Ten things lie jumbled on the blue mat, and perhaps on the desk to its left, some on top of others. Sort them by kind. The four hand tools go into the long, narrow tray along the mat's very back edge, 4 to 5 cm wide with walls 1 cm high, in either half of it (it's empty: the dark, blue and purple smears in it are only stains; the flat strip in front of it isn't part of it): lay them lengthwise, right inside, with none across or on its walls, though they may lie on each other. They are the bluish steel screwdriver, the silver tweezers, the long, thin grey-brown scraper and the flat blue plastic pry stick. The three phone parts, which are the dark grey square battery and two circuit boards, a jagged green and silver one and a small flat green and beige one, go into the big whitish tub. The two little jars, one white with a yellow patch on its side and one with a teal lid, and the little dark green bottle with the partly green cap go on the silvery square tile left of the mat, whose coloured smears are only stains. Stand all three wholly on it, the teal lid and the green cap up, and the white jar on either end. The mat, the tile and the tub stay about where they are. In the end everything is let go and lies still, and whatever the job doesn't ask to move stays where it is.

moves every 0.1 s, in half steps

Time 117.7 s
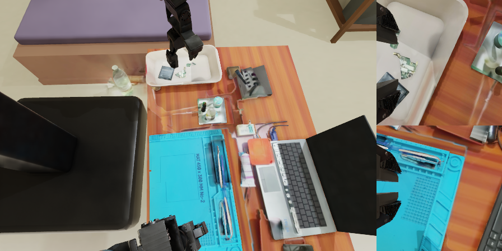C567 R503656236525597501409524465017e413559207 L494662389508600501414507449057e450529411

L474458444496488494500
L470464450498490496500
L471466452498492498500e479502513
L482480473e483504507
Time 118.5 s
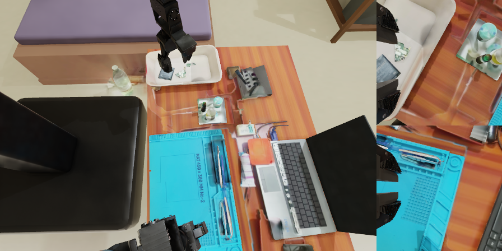C567 R503656236525597501409524465017e413559207 L489655379511599500418509443057e446528414

hold
hold
hold
hold
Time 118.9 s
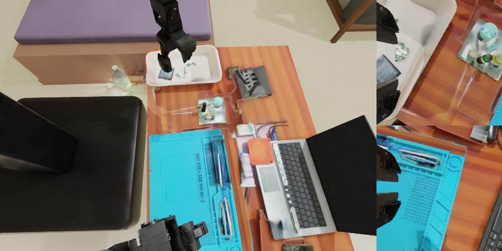C567 R503656236525597501409524465017e413559207 L489655379511599500418509443057e446528414

hold
hold
hold
hold
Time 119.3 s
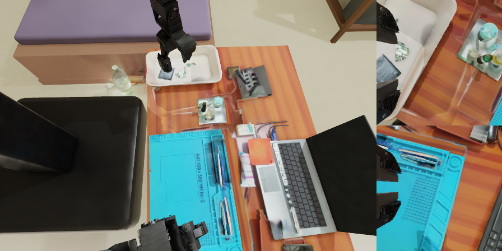C567 R503656236525597501409524465017e413559207 L489655379511599500418509443057e446528414

hold
hold
hold
hold
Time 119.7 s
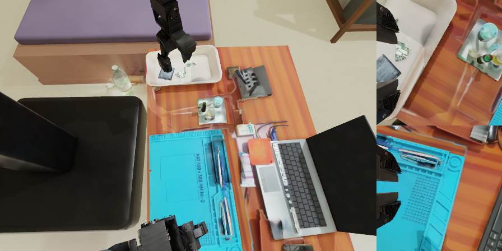C567 R503656236525597501409524465017e413559207 L489655379511599500418509443057e446528414

done
